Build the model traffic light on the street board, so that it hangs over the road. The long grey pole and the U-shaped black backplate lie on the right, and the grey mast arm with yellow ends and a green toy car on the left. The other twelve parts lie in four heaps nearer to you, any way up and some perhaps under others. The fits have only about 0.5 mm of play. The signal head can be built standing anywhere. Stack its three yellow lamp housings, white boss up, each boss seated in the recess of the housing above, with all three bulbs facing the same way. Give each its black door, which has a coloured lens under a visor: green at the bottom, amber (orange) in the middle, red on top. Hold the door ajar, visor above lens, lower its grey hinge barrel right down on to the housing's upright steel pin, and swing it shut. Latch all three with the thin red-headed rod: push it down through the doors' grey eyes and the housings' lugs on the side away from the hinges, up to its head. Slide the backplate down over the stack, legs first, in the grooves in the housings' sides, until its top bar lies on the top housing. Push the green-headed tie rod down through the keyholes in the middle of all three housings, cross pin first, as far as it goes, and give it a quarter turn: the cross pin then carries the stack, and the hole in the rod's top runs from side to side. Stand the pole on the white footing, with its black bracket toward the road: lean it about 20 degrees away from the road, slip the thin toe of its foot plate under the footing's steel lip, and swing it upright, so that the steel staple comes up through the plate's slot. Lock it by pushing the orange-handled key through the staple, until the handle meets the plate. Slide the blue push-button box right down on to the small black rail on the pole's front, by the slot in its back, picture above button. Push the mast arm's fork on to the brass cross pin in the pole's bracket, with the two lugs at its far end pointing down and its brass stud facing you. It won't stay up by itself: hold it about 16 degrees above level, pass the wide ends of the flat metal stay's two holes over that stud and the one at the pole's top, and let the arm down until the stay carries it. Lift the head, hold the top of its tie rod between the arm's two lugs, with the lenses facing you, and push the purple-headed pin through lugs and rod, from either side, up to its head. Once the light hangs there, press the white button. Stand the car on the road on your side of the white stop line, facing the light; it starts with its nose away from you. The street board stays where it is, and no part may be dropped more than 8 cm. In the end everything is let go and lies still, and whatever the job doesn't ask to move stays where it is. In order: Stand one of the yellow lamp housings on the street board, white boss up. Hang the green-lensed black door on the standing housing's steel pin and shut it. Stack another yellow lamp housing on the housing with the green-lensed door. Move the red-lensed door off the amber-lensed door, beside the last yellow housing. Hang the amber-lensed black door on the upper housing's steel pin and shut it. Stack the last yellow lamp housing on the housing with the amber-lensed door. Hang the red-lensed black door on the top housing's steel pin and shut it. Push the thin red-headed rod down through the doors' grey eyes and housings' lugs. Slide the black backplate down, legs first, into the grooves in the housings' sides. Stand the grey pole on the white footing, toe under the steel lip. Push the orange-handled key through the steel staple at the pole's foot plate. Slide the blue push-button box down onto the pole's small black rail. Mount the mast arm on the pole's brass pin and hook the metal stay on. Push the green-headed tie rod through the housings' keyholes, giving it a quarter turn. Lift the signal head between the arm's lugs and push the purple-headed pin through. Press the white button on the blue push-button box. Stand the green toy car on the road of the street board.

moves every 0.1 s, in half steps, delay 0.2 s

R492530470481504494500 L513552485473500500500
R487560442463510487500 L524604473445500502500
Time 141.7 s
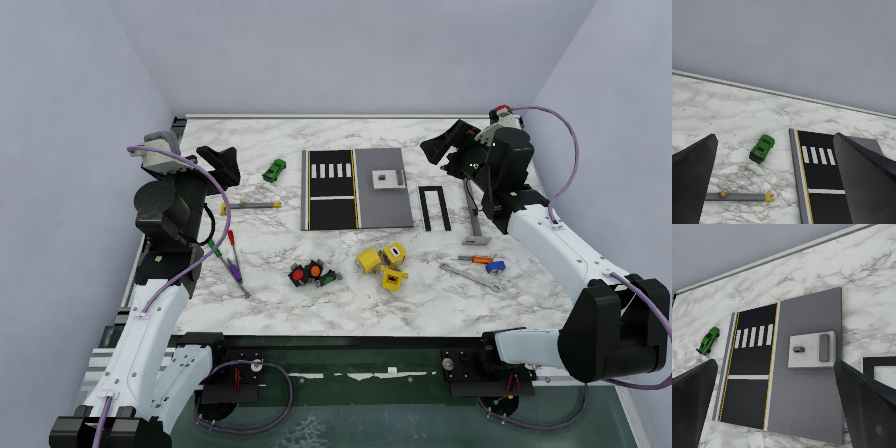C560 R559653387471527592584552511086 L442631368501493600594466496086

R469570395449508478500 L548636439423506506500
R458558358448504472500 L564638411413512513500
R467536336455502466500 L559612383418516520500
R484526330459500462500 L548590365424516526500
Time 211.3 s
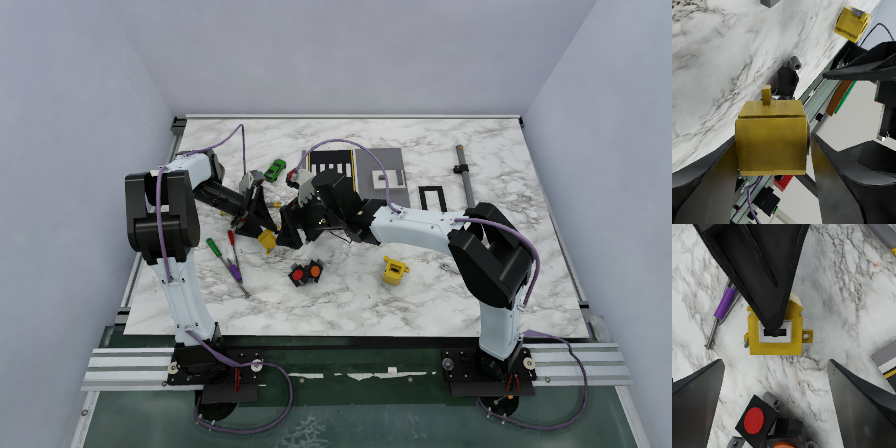C560 R472687350417550523546539580075 L463694355580558486559420511050

R484504503501502502500
R468510507502504504500
R454520511
R452538512
R457544503497502495500
R463540498497500495500
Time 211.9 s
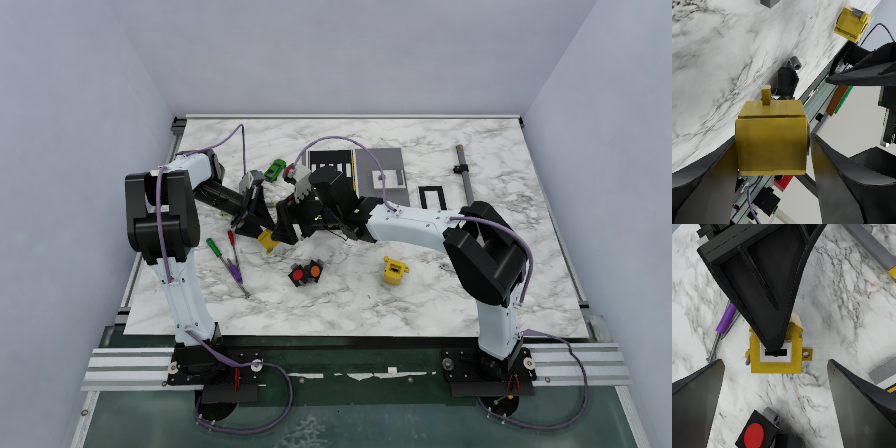C560 R467686353415547525545540580075 L463694355580558486559420511050

R477526498
R489520496
R497520495
R498522492497502495500
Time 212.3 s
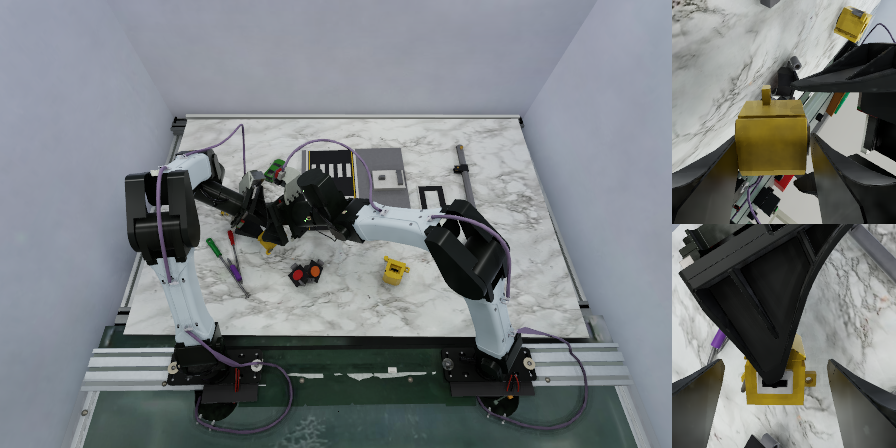C560 R463689353415547524545540580075 L463694355580558486559420511050

R498520492
R499516494
R500510496
R504504498
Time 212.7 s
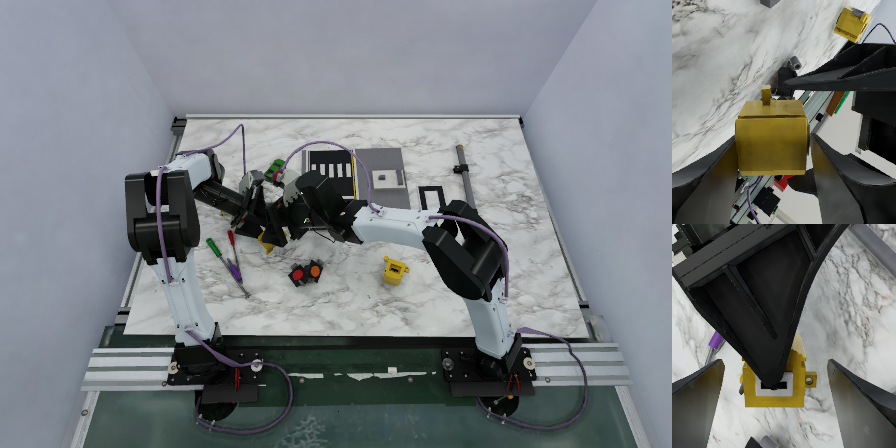C560 R462691353416549524546539580075 L463694355580558486559420511050

R504502500
hold
hold
hold
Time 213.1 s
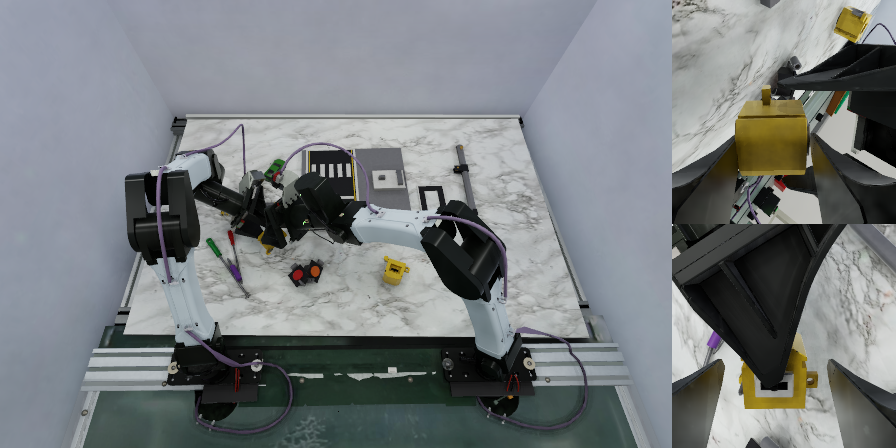C560 R463691353416549524546539579075 L463694355580558486559420511050

hold
hold
hold
R500500500500500500460
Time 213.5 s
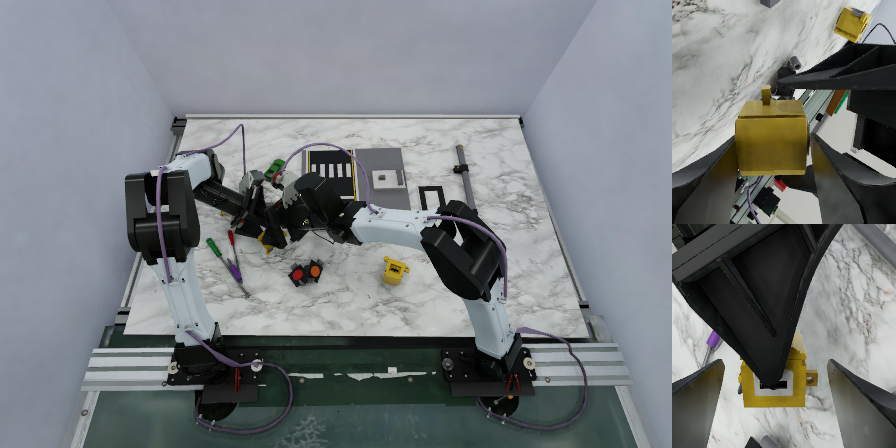C560 R463692352417550524546539579075 L463694355580558486559420511050

R500500500500500500460
R500500500500500500460
R504502503502500499460
R504500503502500499460
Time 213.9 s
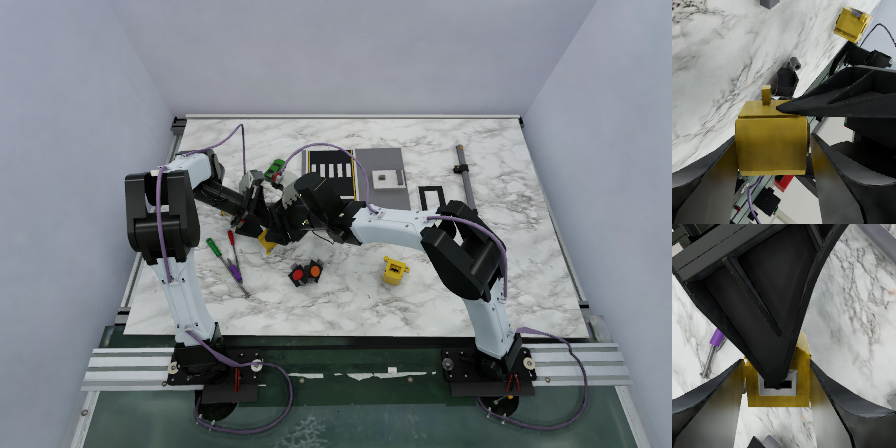C560 R462691352416549523546540579044 L463694355581558486559420511050

R504500503502500499460
hold
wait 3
L500500500500500500514
L500500500500500500514
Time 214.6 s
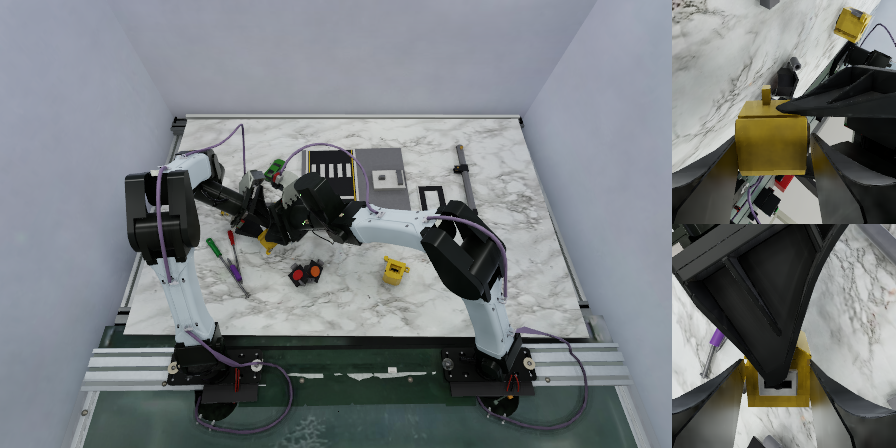C560 R462691352416549523546540579044 L463694355581558486559420511050

L500500500500500500513
hold
R496494500 L485490505
R496494500 L469480509
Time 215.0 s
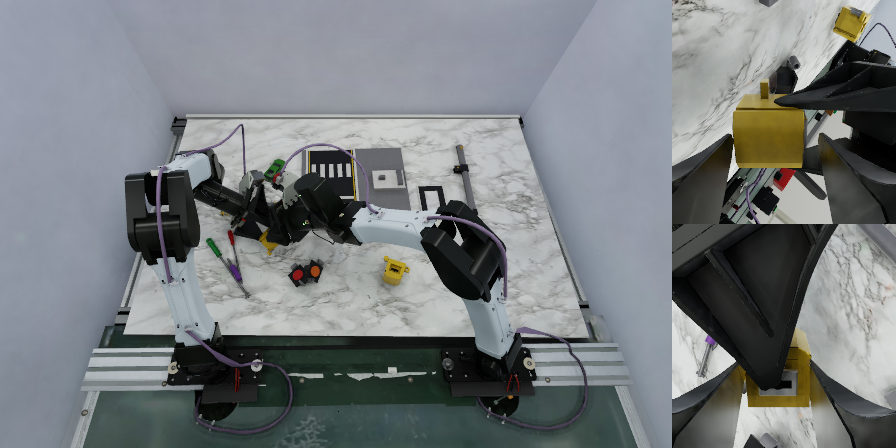C560 R463692352417551524547539579044 L463694355581557485559420511062

R496494502 L453470509
R496494502 L443468506
R527500491497502495490 L460482495
R555504480495504489490 L480498487493504499500
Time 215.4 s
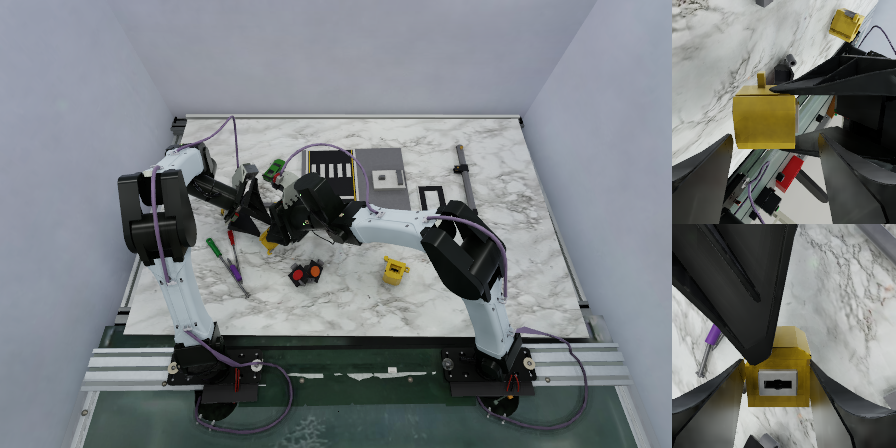C560 R463692352417550524547539579044 L457688358581558490559420509063

R603488470490512471490 L497514484489506501500
R637454467490518461490 L502520486491506500500
R656410487495524453490 L501522488491504500500
R668394498497526448490 L500522491494504501500
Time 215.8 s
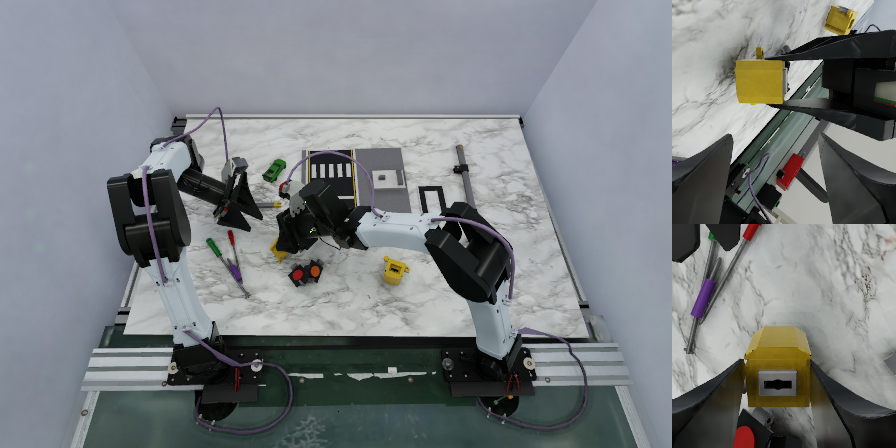C560 R473696347425562523553538576044 L455685357581558490559420509063

R667412519498528441490 L501520493494504501500
R660430536496528433490 L501516493494502501500
R626452563498526436490 L502510495
R603468579498524441490 L501504497
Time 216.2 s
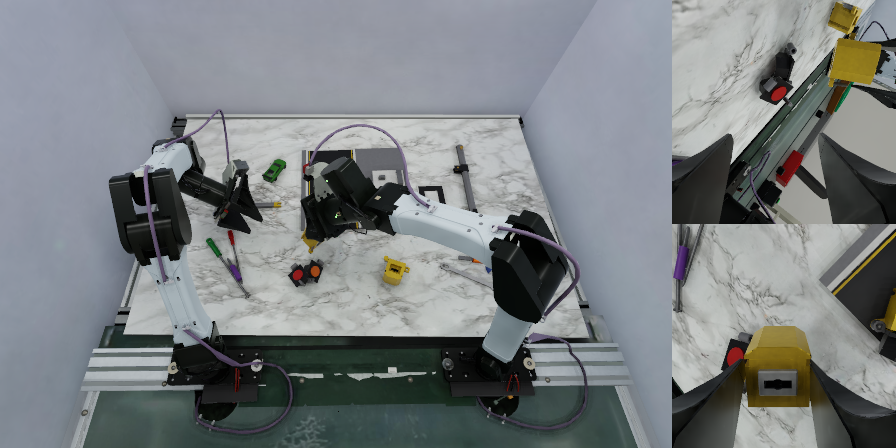C560 R493679351442575532569524569044 L454688357581558487559420510063

R562508592497522448490
R536548596492518453490
R509574587493514463490
R488574581498510477490
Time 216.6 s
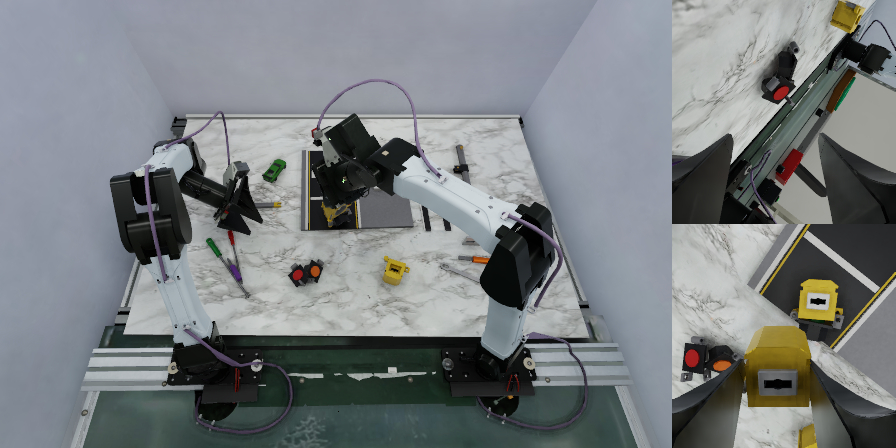C560 R500672367461583541579507560044 L454688357580558487559420510063

R494566547497506486490
R502554521498504492490
R509530505499504494490
R509516505
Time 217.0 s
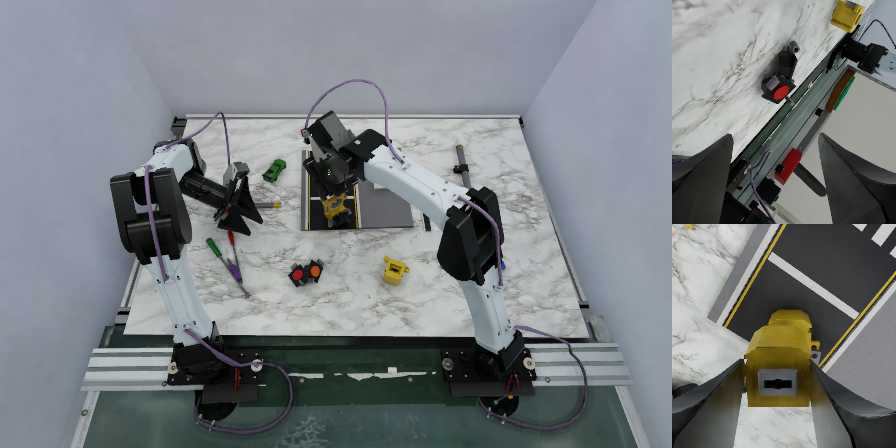C560 R498684376470587540581501558044 L454688356580558487559420511063

R511510504
R510508502
R512508501
R511508499
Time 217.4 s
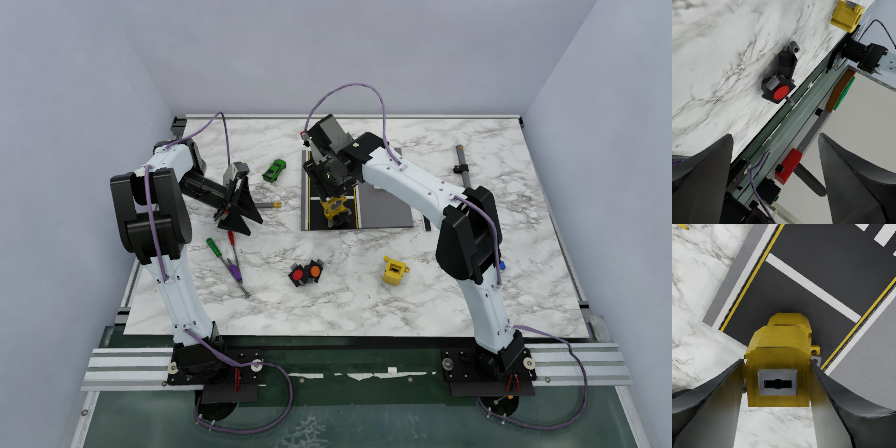C560 R498685376470586540581501558044 L454688356580558487559420511063

R511508499
R508508498
R508506498
R505504497
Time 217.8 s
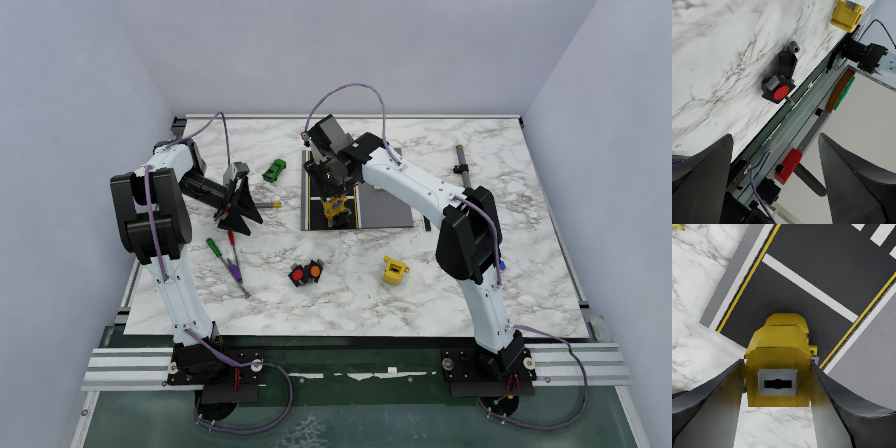C560 R498685376472587541582500558044 L454688356580558487559420511063

R504504498
R504502498
R504502498
hold
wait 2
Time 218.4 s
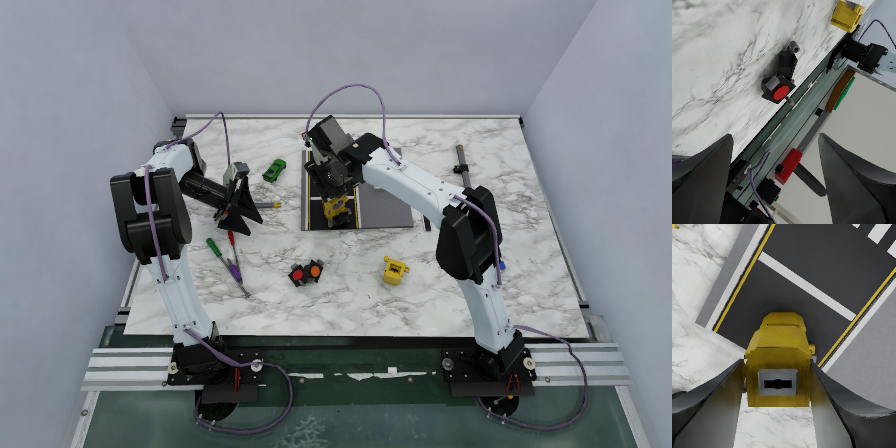C560 R499686377472587541582499557044 L454688356580558487559420511063

hold
hold
hold
L505512529529500506523
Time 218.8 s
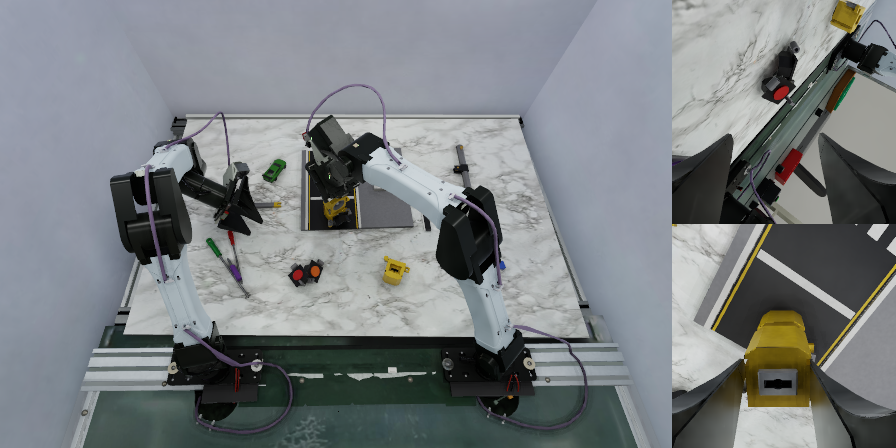C560 R499686376473587541582499557044 L454688356580558487559420511063

L509522556559500511523
L519514571589500514517
L529486582614502516500
L532458580624502513500
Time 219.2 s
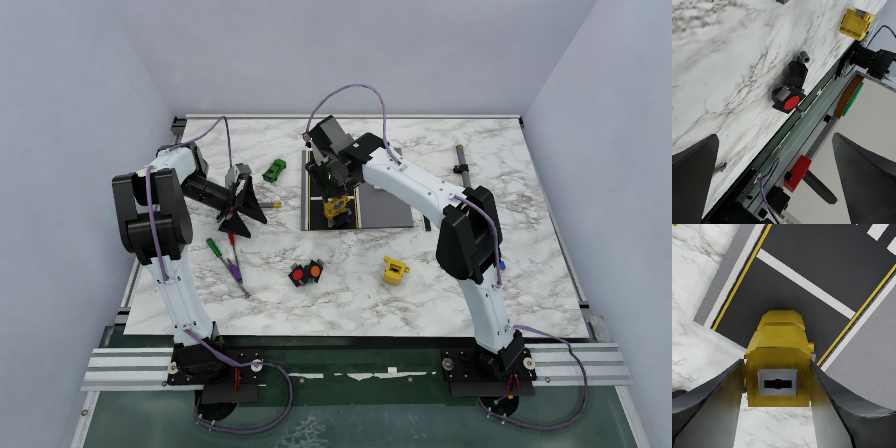C560 R499686376473587541582499557044 L456694358579562493562421501085

L535446576624504509500
L536448569615506504500
L537450562609506500500
L538446555606508498500
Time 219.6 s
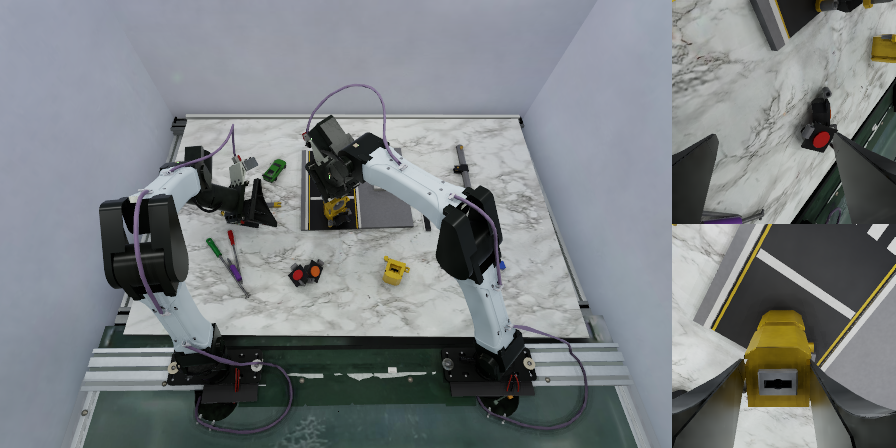C560 R499686376473587541582499557044 L461691361574563523567435463085

L538438551606510495500
L537430549606510493500
L536426547603512492500
L535426541598512490500
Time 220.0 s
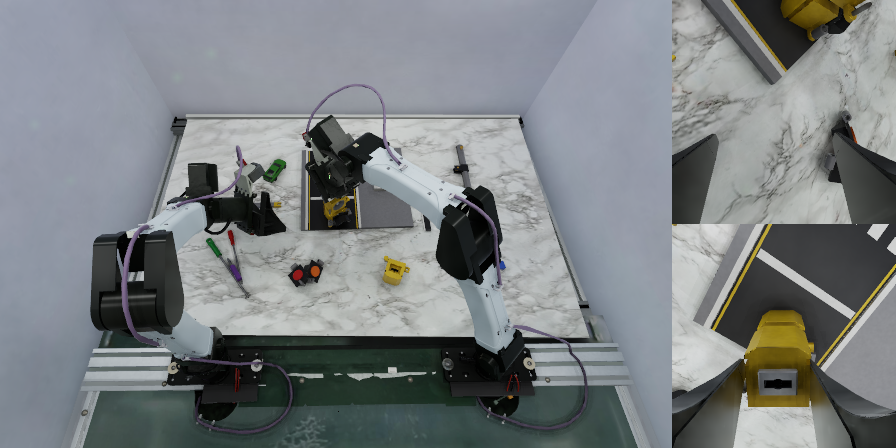C560 R499686376473587541582499557044 L467691362575551543565455439085

L534424537596514491500
L532424529591514491500
L532424525590512492500
L529434519581512492500
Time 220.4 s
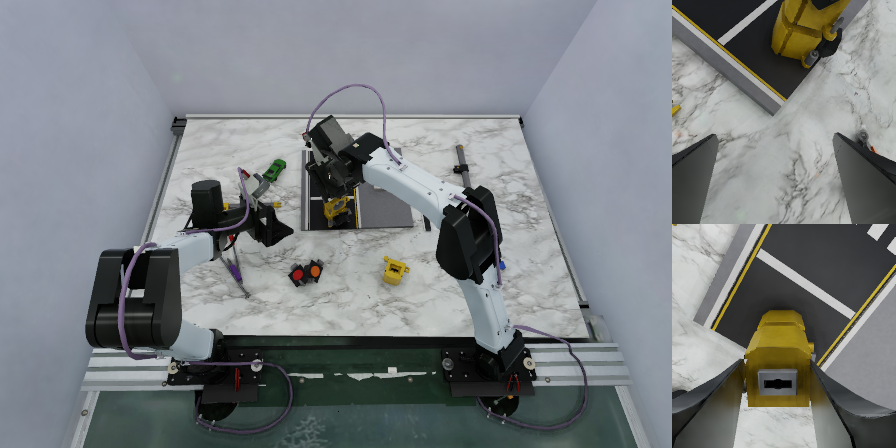C560 R499686376473587541582499557044 L471689362578532553561475425085

L524450513569510491500
L518478505544508494500
L513496500527506496500
L510488502519506498500
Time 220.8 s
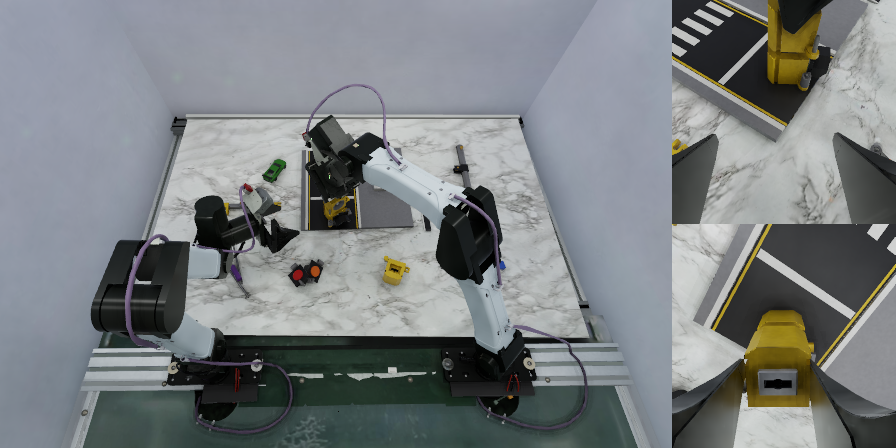C560 R499686376473587541582499557044 L475689361582517555557492418085

L507480505517504498500
L504472509517502498500
L503470510517502498500
L502472508516502497500
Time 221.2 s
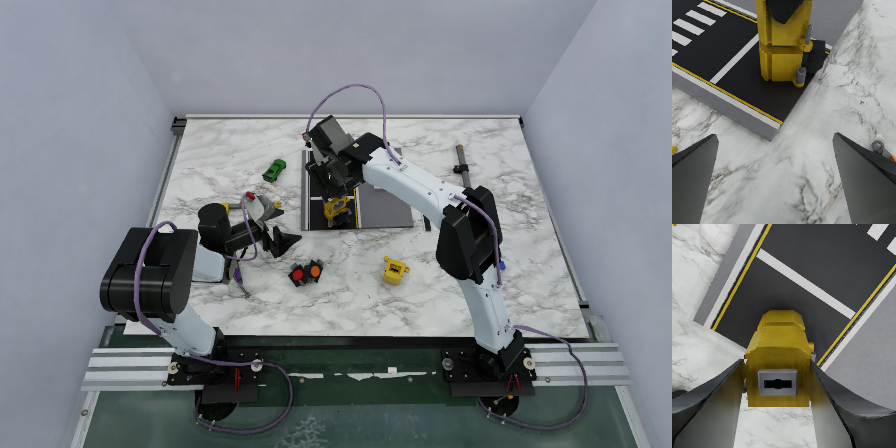C560 R499686376473587541582499557044 L476691361583516554555493417085

L502474508514502497500
L502478508513500498500
L500486504509500500500
L500492504
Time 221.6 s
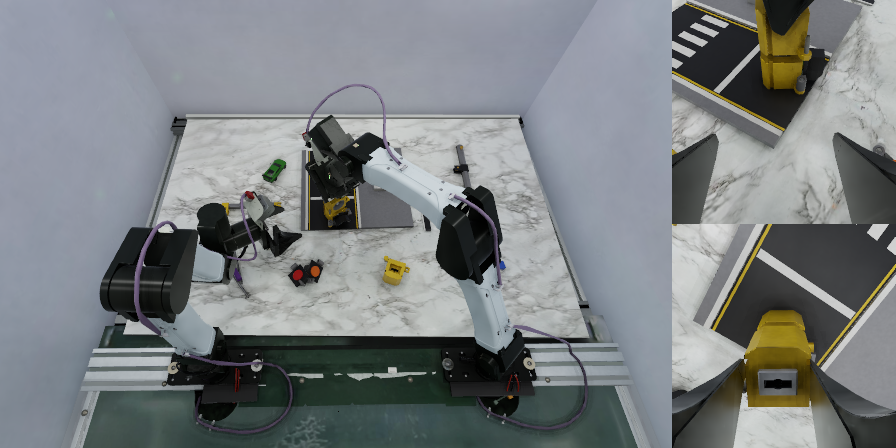C560 R499686376473587541582499557044 L476689361583513554555496416085

L499496503
hold
hold
hold
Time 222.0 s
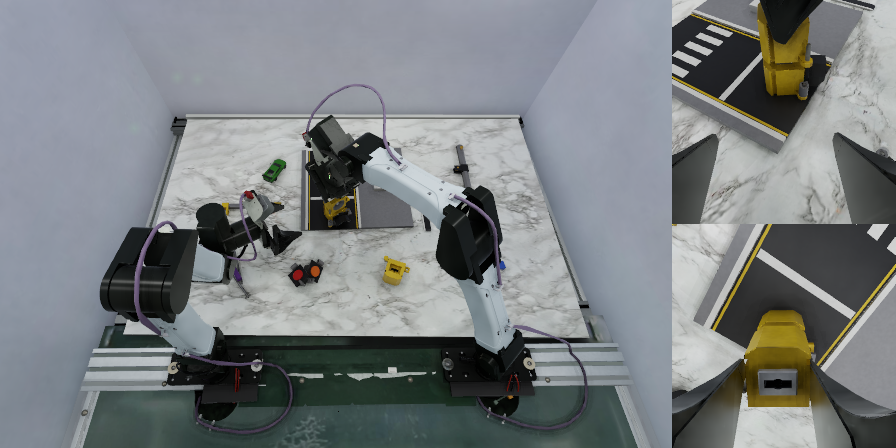C560 R499686376473587541582499557044 L476688362583512554555498416085

R498504501
R497506504501498502490
R499508503
R499512503
R502514504
R500512504
R500508504
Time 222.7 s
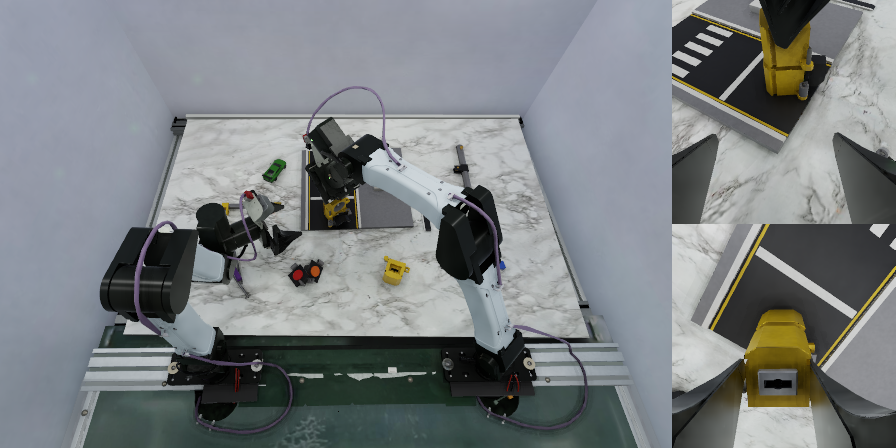C560 R500688376473588540582499557044 L476688362583512554555498416085

R501508502
hold
hold
hold
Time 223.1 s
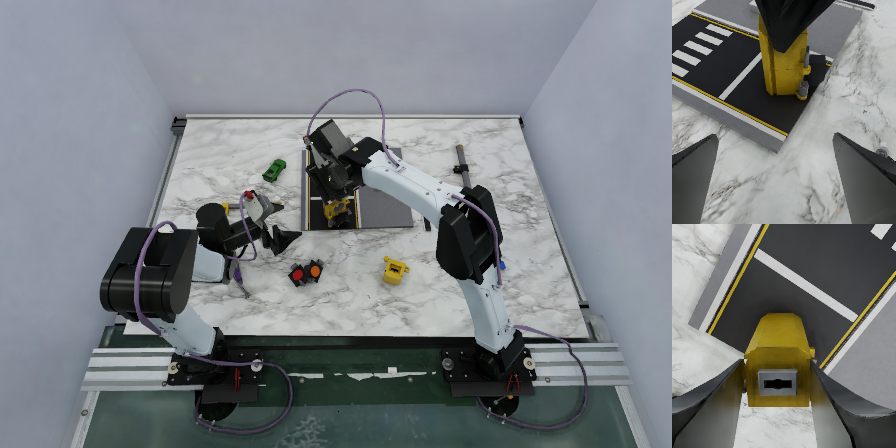C560 R499689376473587541582499557044 L476688361583512554555498416085

hold
hold
hold
hold
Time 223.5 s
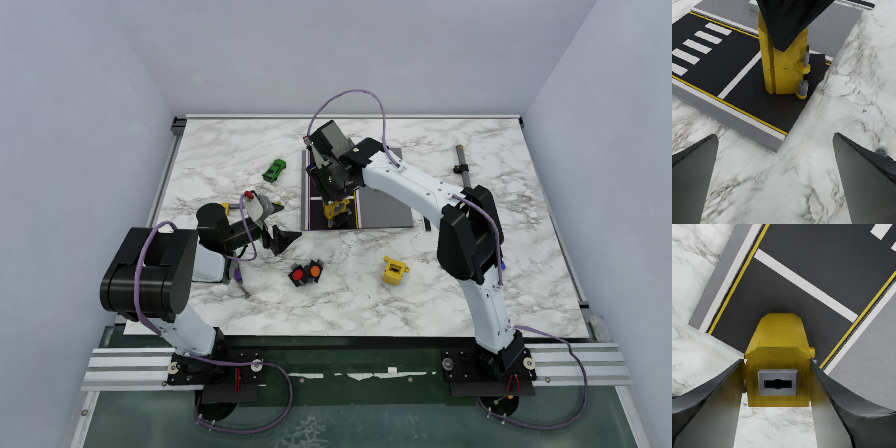C560 R499689376472587541582499557044 L476688361583512554555497416085

hold
hold
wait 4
R500500500500500500524 L486532480484502508480
R500496500500500500524 L472564460468504518480
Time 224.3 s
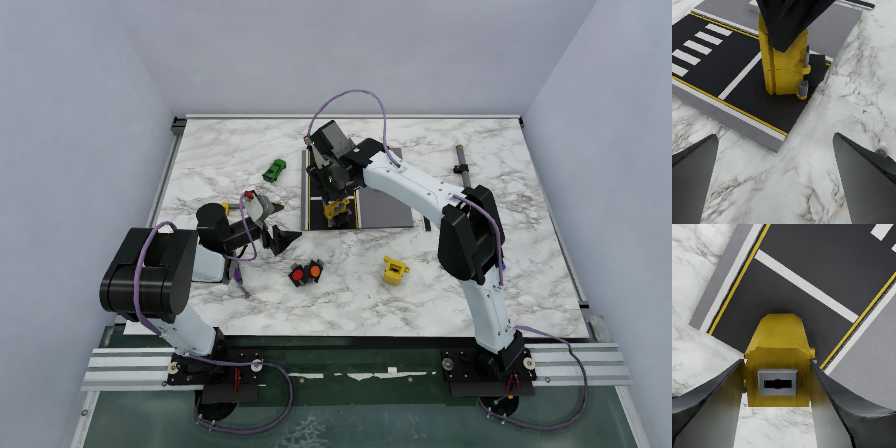C560 R499689376472587541582499557044 L476688361583512554555498416085

R500494500500500500523 L455572435457506521486
R499486503 L443572419452506521500
R499482503 L444554403454506516500
R500478504 L453540394456508510500
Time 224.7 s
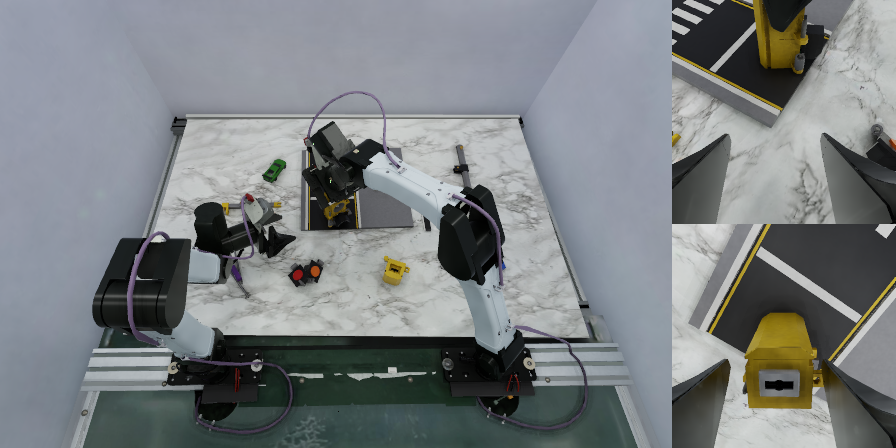C560 R499690376471587540582500558067 L470694357581526552556493417066

R517462481495500494500 L467522382457510503500
R534444455489500487500 L477512375458510496500
R544398443489500487500 L489498367459510489500
R545352438494502492500 L499488365461510483500
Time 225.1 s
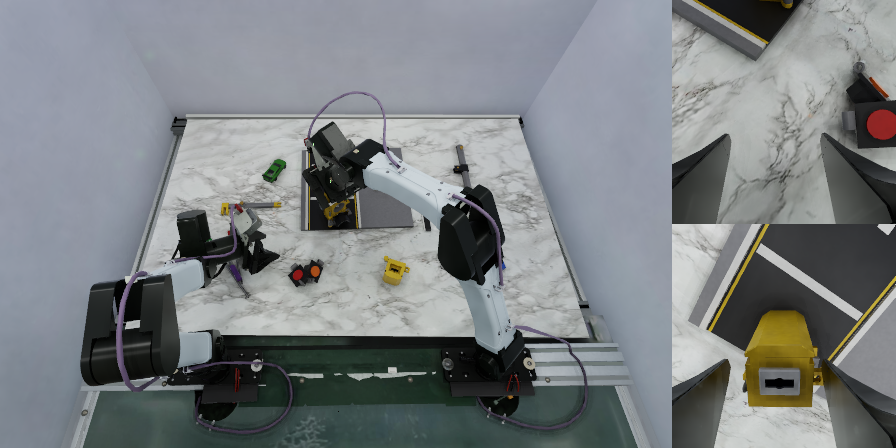C560 R501690374474589538582500558067 L462697344578540548558485420066

R527316465507502505477 L509474371465506479500
R507300488519502517477 L516462381468502475500
R500346496519502515484 L523464411477496476500
R503404492512502510500 L526468439485492478500
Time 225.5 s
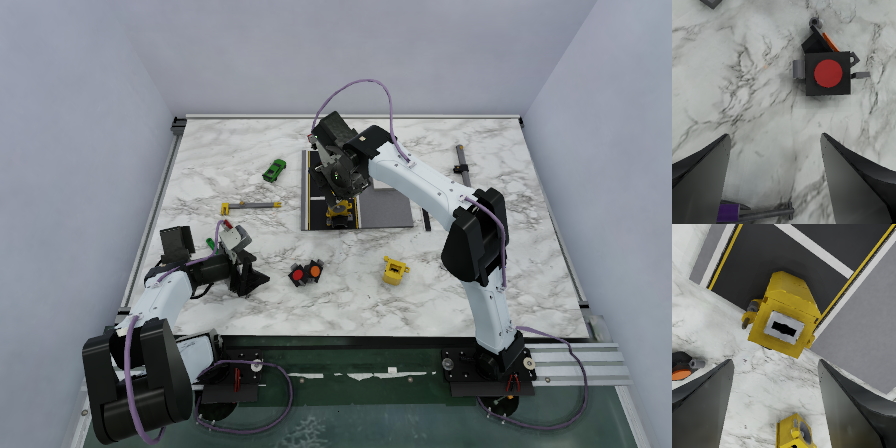C560 R504674370475590536582500558045 L459695329578544544558475422066

R510450484 L531484481496490482500
R510466484 L532502507498490483500
R506464486 L538514515496492482500
R505462488 L538516519493496486500
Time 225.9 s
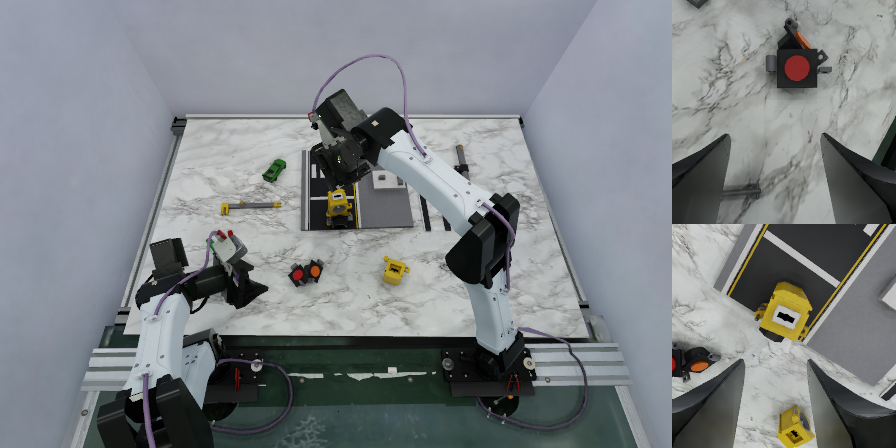C560 R504667371472587539582500558044 L461691324577541549560478423066

R504462489 L536524505491500491500
R502462495506502504500 L537532489488504493500
R498464496507502505500 L524530486487502495500
R495476498506502504500 L514522491488500495500
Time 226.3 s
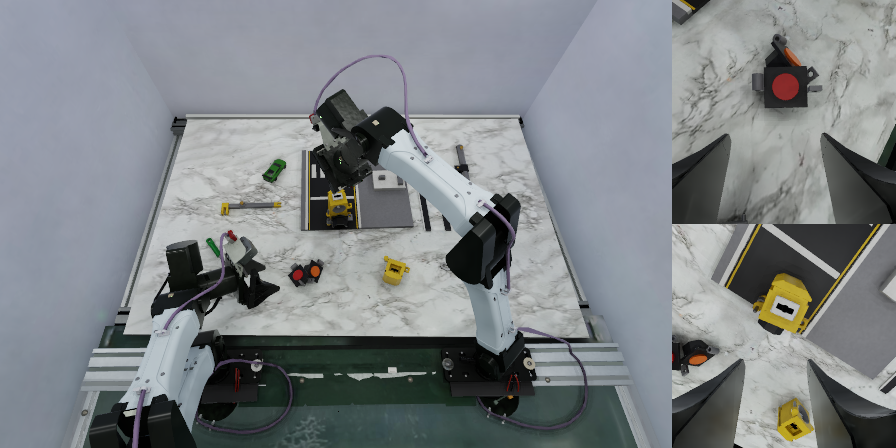C560 R505665369473588538582500558044 L468693325580538546557475421066

R496494500 L503510501492496497500
R496508502 L502510499492496497500
R500514504 L502512495489498496500
R501512506 L503512492489498496500
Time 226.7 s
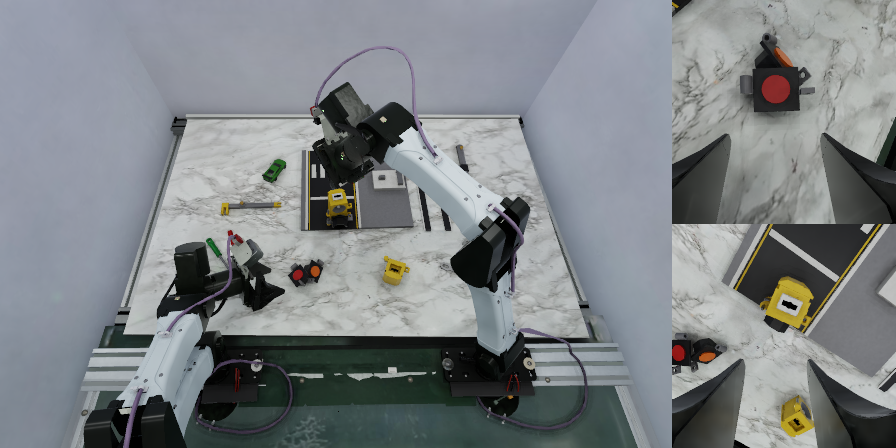C560 R504661368470586541582501558044 L469694324581538545556474421066

R501512506 L503512492489500496500
R500512504 L503510492492500497500
R500512504 L502504495
R497512504
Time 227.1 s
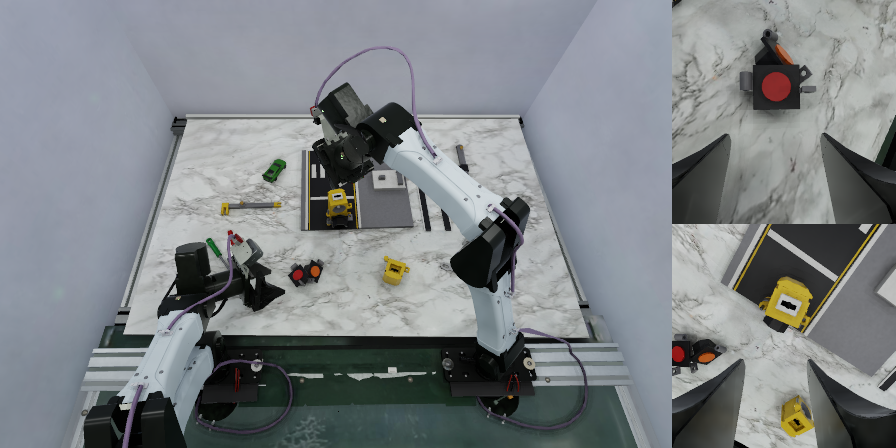C560 R505661369471586542582500557044 L469696324581539544557470423066

R497512504
R497512504
R497512504
R497512504 L505498515506498499500
R499510503 L510498531513494498500
R499510503 L517504534513494498500
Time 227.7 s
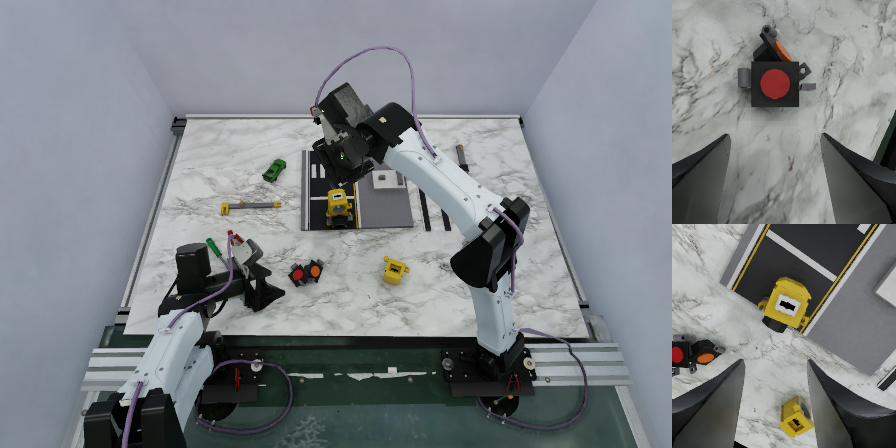C560 R505661369471586542582500557044 L469696324581539544557469423066

R500506500 L518508538511492499500
L518508538511492499500
L518506538512492501500
L520506537510492502500
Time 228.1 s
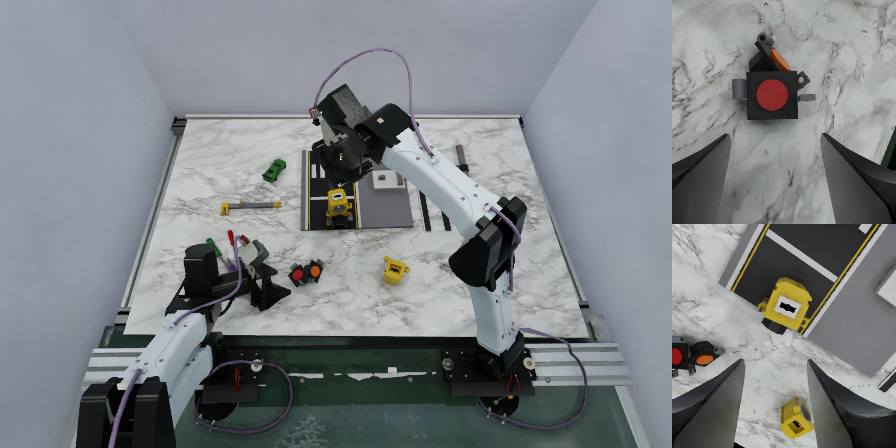C560 R504662369471586541582500557044 L473699325582537544555469422066

L522504536509492500500
L519508526505494502500
L514514515501496502500
L507504514
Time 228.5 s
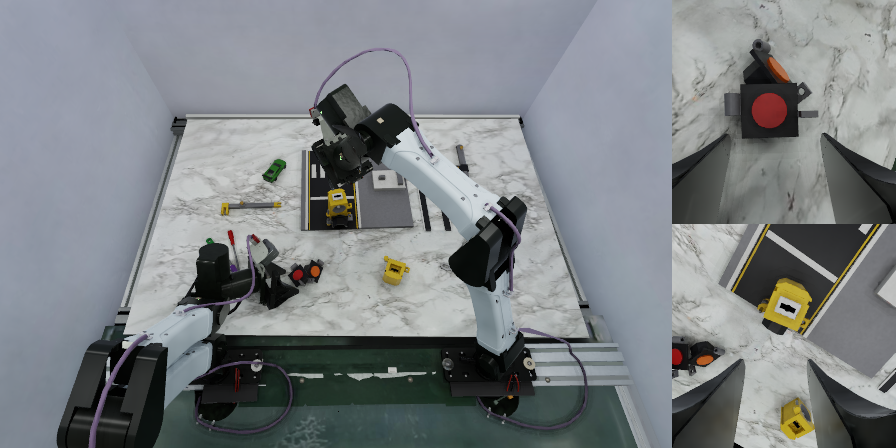C560 R504662369471586541582500557044 L478702326583538542554468422066

L501498515505494502500
L497498512504494503500
L496498511504494503500
L496498511504494503500
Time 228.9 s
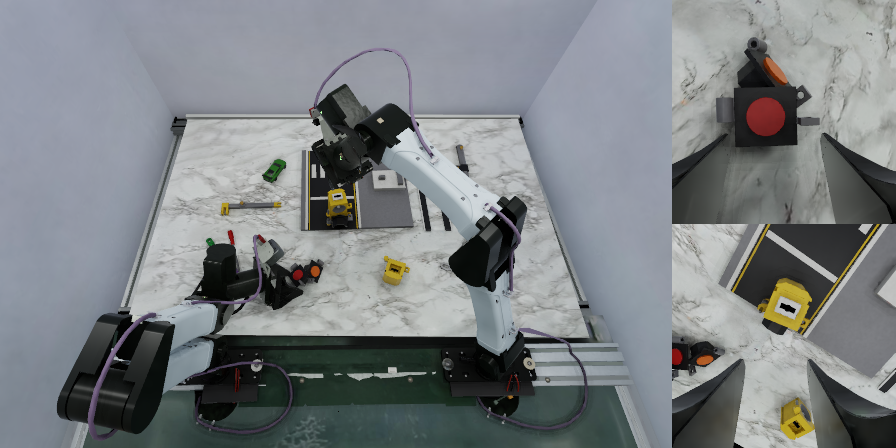C560 R504662369471586541582500557044 L479704327583538541554467422066

L496498511504494503500
L495498509503496501460
L497498508503498501460
L498498505503500501460
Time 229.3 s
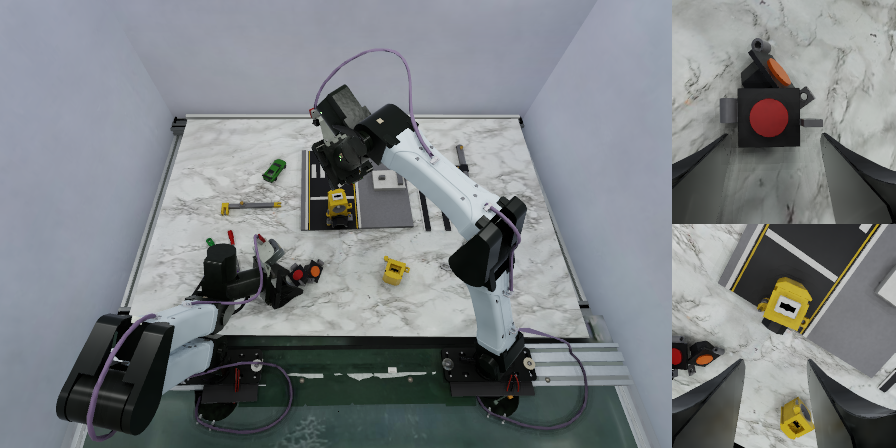C560 R504662369471587541582500557044 L479704327581539543556468423055

L500498504502500499460
L500498504502500499460
L499498503502500499460
L497498490492500502490
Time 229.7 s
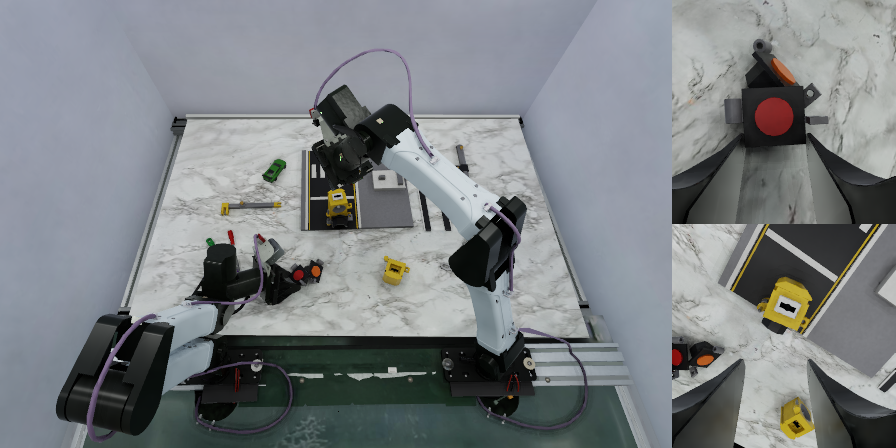C560 R504662369471587541582500557044 L478704328581539543556469423043

L494498478484500503490
L494480478484500503490
L495464485486500503490
L500438504496500500490
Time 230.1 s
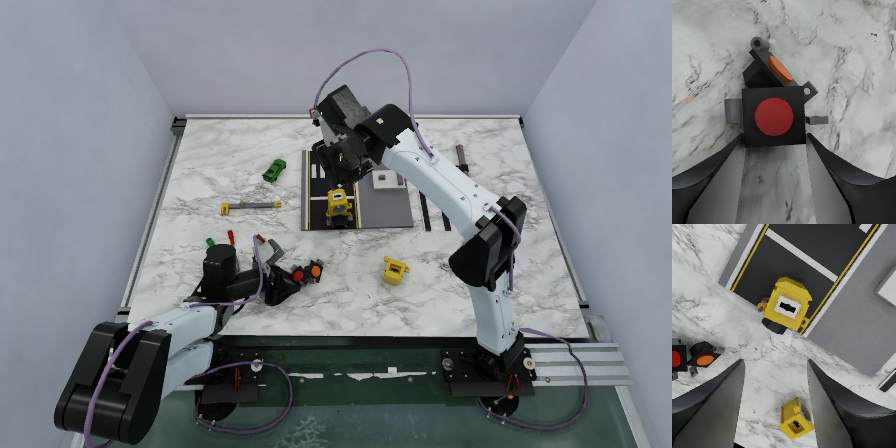C560 R504662369471587541582500557044 L478703326581540543556467424043

L501424515506500499490
L499446512
L498472505
L496496497494500501490
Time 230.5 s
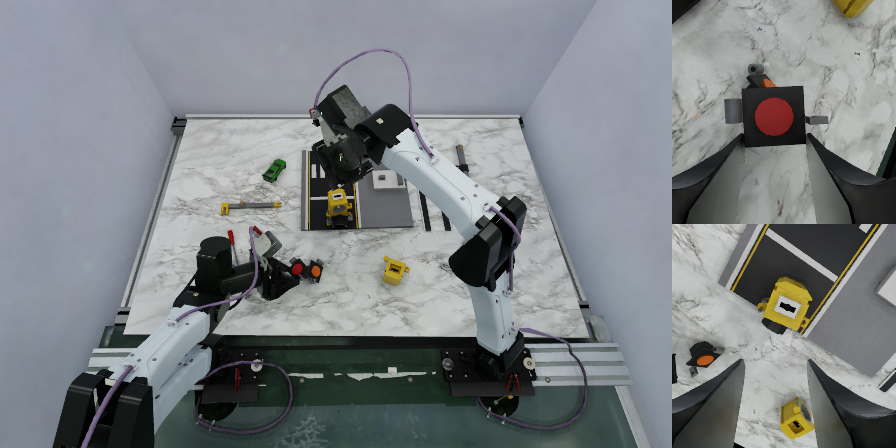C560 R504662369471587541582500557044 L479691328582536545556472422043

L496502497492500502490
hold
L498496501
L499494503
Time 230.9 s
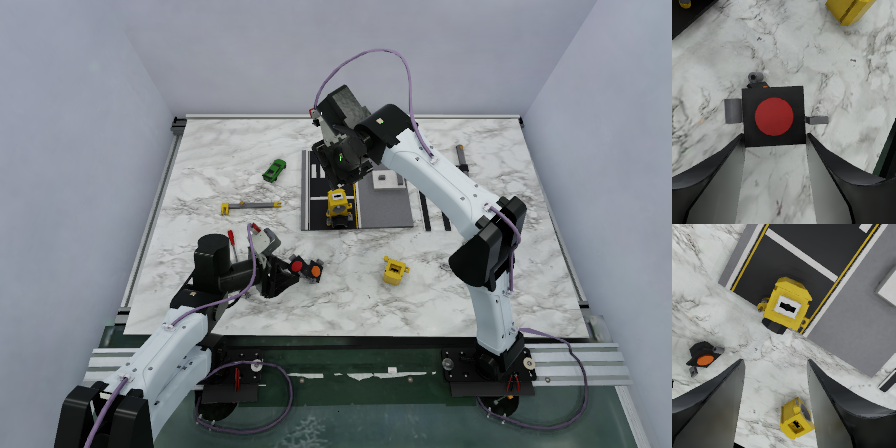C560 R504662369471587541582500557044 L479691328581538544556470423043

L501492502
L501494502
hold
hold
